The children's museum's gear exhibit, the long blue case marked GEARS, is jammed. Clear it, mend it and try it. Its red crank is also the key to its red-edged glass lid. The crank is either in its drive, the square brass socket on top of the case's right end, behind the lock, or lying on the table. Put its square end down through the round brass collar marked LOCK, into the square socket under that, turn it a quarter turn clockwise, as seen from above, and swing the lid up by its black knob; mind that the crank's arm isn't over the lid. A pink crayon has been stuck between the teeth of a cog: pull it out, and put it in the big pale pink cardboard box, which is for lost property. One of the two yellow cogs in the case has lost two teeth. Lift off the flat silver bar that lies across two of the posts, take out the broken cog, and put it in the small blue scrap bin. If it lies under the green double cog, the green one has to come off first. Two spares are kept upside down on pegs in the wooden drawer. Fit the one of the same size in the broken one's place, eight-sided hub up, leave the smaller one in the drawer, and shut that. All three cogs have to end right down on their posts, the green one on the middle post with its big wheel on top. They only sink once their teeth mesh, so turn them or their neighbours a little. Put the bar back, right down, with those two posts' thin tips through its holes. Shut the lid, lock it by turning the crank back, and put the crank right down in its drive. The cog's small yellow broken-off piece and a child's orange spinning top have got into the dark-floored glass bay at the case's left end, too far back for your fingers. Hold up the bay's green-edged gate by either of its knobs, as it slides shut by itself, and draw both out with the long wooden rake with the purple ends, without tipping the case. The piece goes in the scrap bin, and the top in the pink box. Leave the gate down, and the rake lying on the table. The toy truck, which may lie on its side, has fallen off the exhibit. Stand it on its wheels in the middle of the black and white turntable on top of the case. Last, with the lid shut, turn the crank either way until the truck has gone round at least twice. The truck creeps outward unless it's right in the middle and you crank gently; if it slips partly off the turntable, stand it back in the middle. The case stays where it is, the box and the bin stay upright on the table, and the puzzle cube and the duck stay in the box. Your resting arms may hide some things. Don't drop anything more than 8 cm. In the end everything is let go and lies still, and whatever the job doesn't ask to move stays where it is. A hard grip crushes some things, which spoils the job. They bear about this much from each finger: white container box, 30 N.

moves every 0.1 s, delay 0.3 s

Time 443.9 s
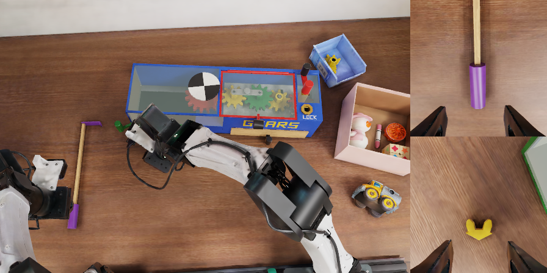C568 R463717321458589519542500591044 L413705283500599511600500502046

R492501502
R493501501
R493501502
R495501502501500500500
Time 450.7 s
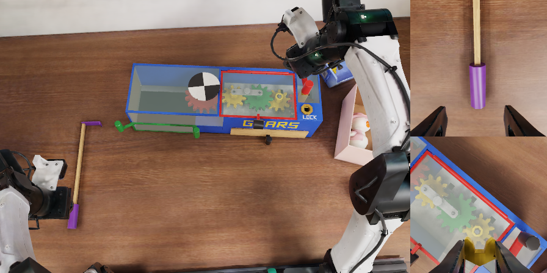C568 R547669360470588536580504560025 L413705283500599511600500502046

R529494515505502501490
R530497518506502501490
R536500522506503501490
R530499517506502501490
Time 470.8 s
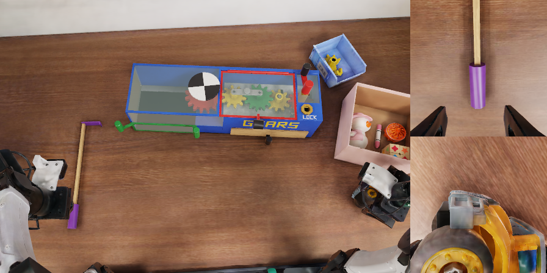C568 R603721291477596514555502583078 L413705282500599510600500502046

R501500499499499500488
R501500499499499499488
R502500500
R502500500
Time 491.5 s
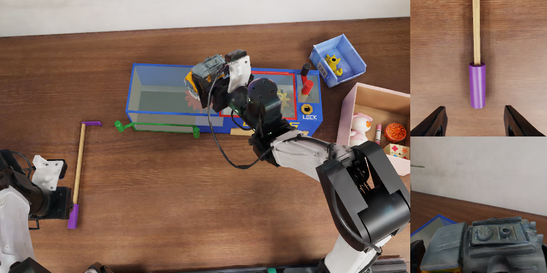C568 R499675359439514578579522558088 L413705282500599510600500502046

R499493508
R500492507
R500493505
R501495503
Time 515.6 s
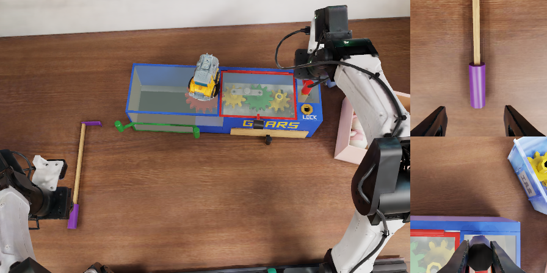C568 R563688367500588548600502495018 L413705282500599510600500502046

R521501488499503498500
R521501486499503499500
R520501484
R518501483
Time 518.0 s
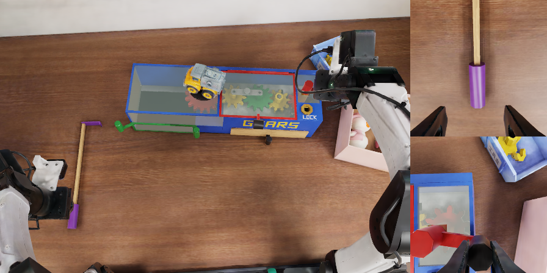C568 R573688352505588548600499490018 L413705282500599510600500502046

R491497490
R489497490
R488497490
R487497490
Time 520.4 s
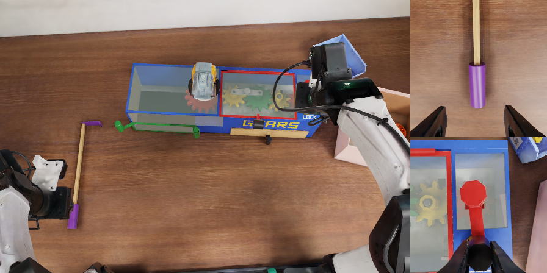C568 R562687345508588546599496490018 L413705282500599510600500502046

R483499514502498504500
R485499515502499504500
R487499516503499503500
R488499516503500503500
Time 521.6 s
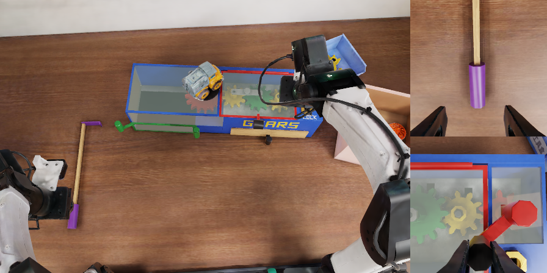C568 R552688350504588547600499493018 L413705282500599510600500502046

R501501516
R501501516
R501501516
R501501516
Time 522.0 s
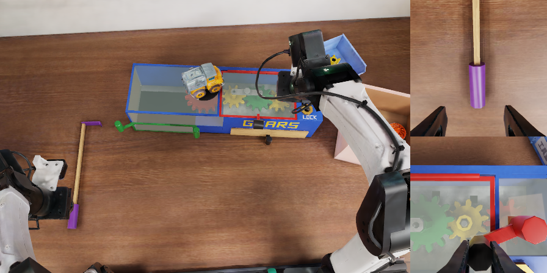C568 R551688353503588547600500494018 L413705282500599510600500502046

R501501516
R501501516
R501501513
R503501513
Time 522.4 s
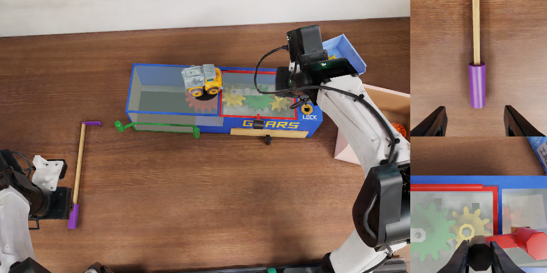C568 R551688356503588547600500494018 L413705282500599510600500502046

R504501513
R505500515
R505500516
R506500516
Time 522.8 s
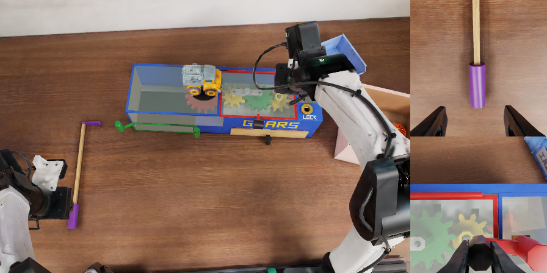C568 R551688358504588547600499493018 L413705282500599510600500502046

R507500517
R507500517
R507500517
R507500517
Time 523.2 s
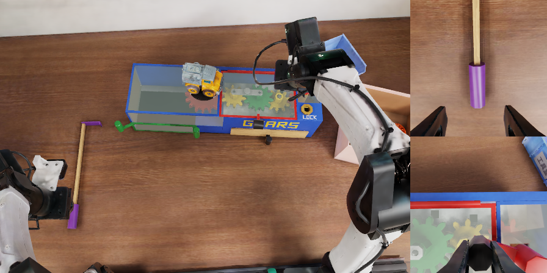C568 R551688360505588547600498492018 L413705282500599510600500502046

R507500517
R506500516
R507500515
R509500514
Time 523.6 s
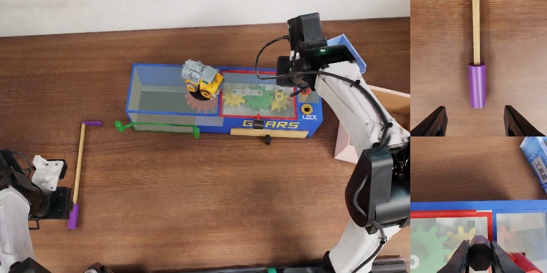C568 R553688363505588547600498492018 L413705282500599510600500502046

R510500514
R512500514
R513500514
R513500514
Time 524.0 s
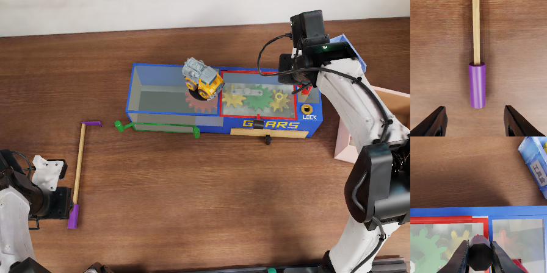C568 R554688364505588547600499492018 L413705282500599510600500502046

R514500514
R515500514
R516500514
R516500514
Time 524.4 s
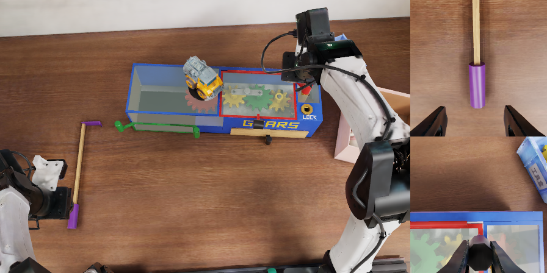C568 R556688366504588547600500493018 L413705282500599510600500502046

R515500513
R516500511
R516500508
R519500507
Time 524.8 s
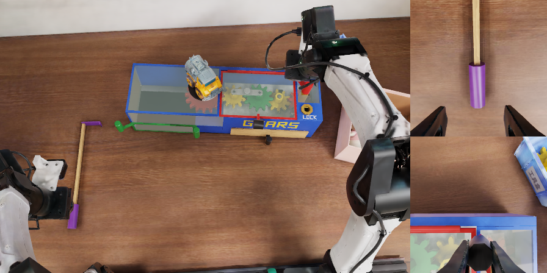C568 R558688366502589546600501493018 L413705282500599510600500502046

R521500505
R523500504502502499500
R524500502502502499500
R524500500502502498500
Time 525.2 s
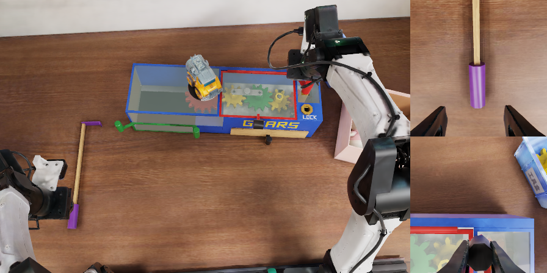C568 R558688367501589546600501495018 L413705282500599510600500502046

R524501498502502498500
R522501497502502498500
R523501496
R523501495
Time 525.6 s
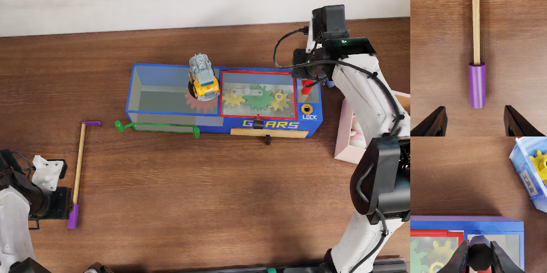C568 R561688367501588548600502495018 L413705282500599510600500502046

R522501493
R521501490
R521501488
R521501486499503499500
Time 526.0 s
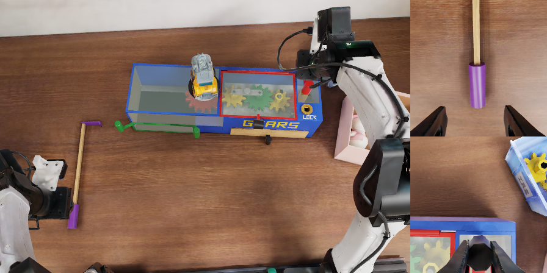C568 R563688367501587549600502495018 L413705282500599510600500502046

R519501485498502499500
R517501484
R514501483
R513501483
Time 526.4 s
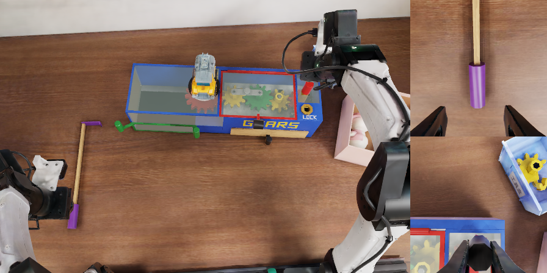C568 R567688366502587550600501494018 L413705282500599510600500502046

R510501483
R508500484
R507500483
R506500485
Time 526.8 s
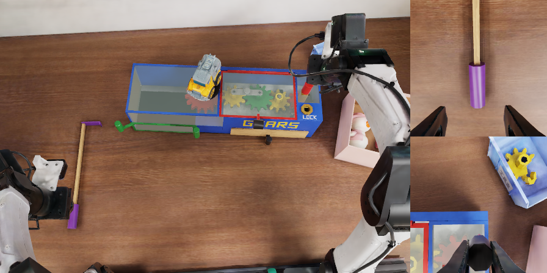C568 R570688363504587550600500492018 L413705282500599510600500502046

R504500485
R501500485
R500500484
R500499484
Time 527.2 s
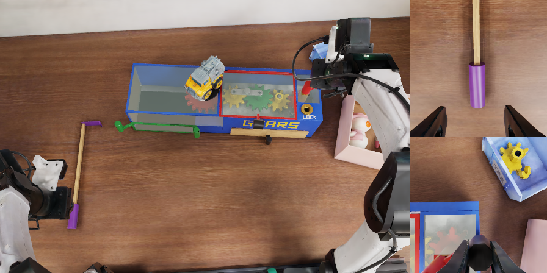C568 R572688361505587549600499492018 L413705282500599510600500502046

R499499485
R498499485
R498499486
R497498486
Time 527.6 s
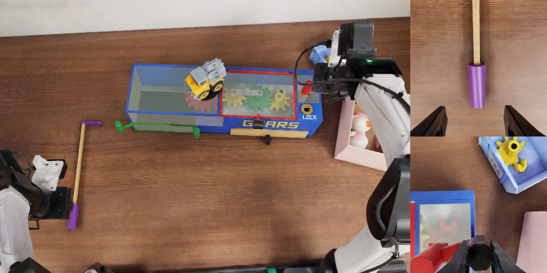C568 R573688357506587548600499491018 L413705282500599510600500502046

R497498486
R496498486
R497498489
R495498490
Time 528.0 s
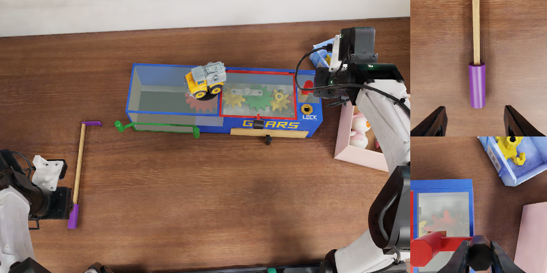C568 R573688354506588548600499491018 L413705282500599510600500502046

R494498490
R492497490
R491497490
R490497490
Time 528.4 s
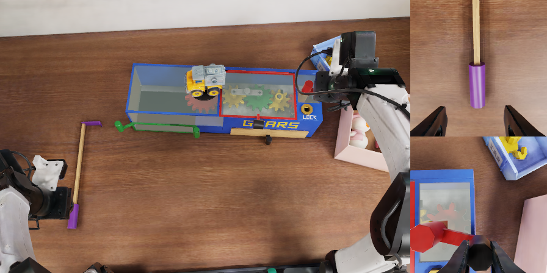C568 R573688352505588548600499491018 L413705282500599510600500502046

R489497490
R488497490
R487497490
R487497490
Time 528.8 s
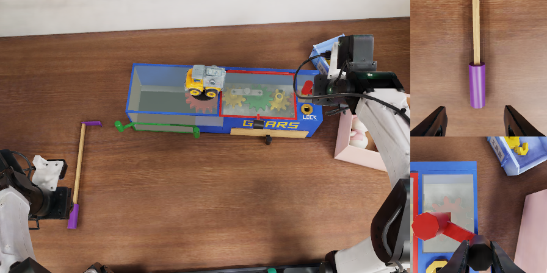C568 R571688350505588548600498492018 L413705282500599510600500502046

R487497490
R489497492501499503500
R491497494501499503500
R493497496501499503500
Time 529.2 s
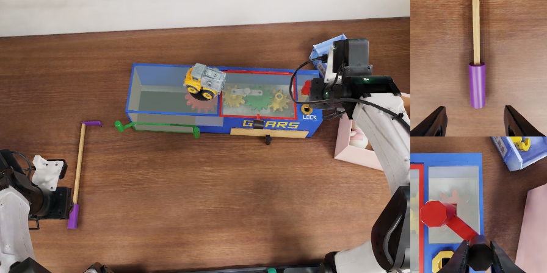C568 R570688348506588547600498492018 L413705282500599510600500502046

R493497496501499503500
R493497496501499503500
R494497497
R496497498
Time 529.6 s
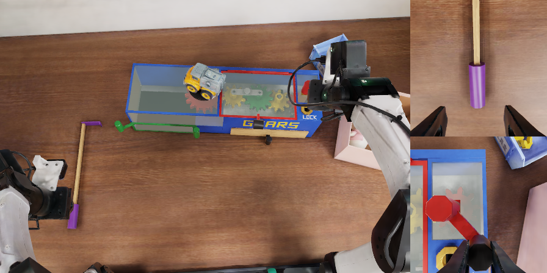C568 R569688347506588547600498492018 L413705282500599510600500502046

R497497500
R499497500
R499497501
R499497501
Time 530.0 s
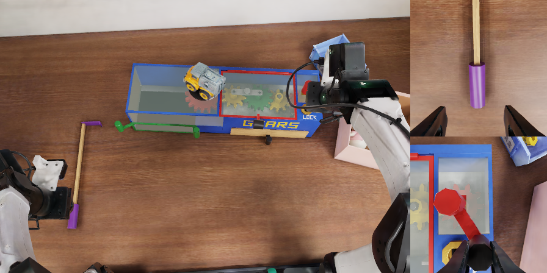C568 R567688346504588547600500492018 L413705282500599510600500502046

R500497501
R500497501
R500497501
R500497501501500500519
R500497501501500500519
R501500501501501499510
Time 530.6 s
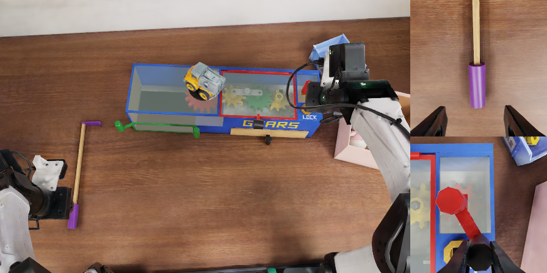C568 R567688345504588547600500492018 L413705282500599510600500502046

R504508501
R504510501498501498500
R504510500497501498500
R503510500497501498500
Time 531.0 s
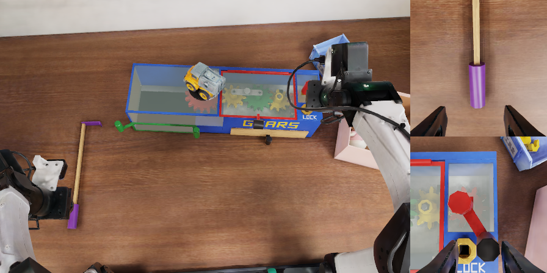C568 R566684346502586551600502493036 L413705282500599510600500502046

R503510500497501499500
R503507500
R502504500
R502501499
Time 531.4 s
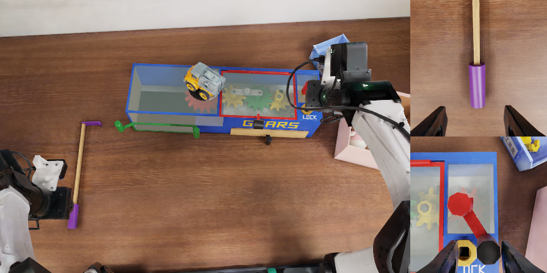C568 R566686346502587549600501493036 L413705282500599510600500502046

R502501499
hold
hold
R501489499501500500500
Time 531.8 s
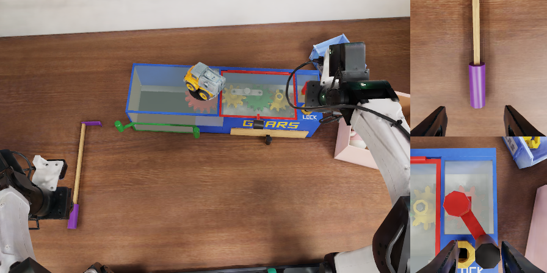C568 R566687346503587549600501493036 L413705282500599510600500502046

R501478499502500500500
R500466500
R500452506506500500500
R500450509506500500500
R501454508505500500500
R500466507505500500500
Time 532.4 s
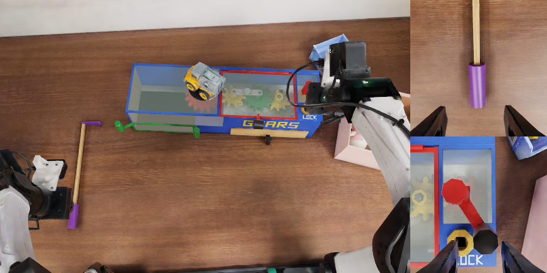C568 R566685344503589545600500493036 L413705282500599510600500502046

R500478507504500500500
R500487504
R500488504
R500489504503500500500
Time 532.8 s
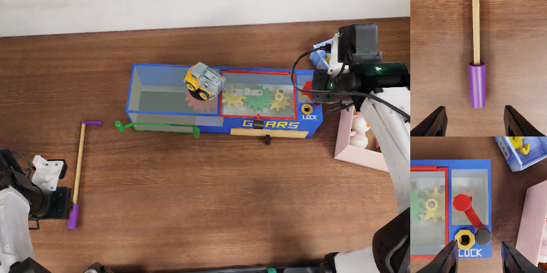C568 R567675345503589546600500493036 L413705282500599510600500502046

R500489504
R500491504
R500493502
R500497501
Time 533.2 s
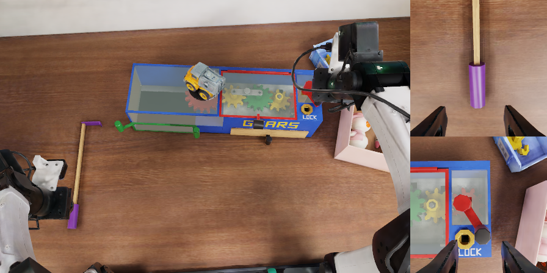C568 R567673345503588547600500492036 L413705282500599510600500502046

hold
hold
hold
hold
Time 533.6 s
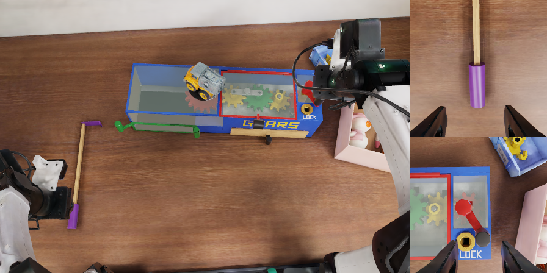C568 R567672346503587548600500492036 L413705282500599510600500502046

hold
hold
hold
hold
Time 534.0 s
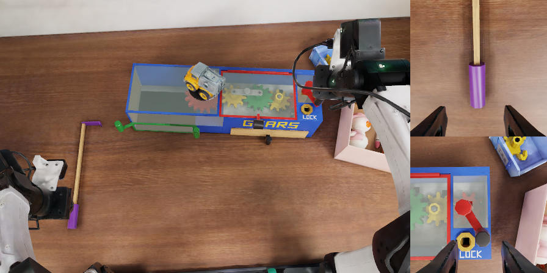C568 R567672346503587548600500492036 L413705282500599510600500502046

hold
hold
hold
hold
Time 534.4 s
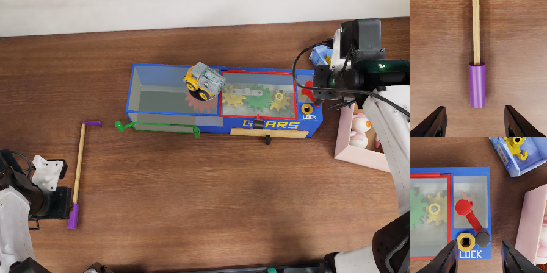C568 R567672346503587548600500492036 L413705282500599510600500502046

done
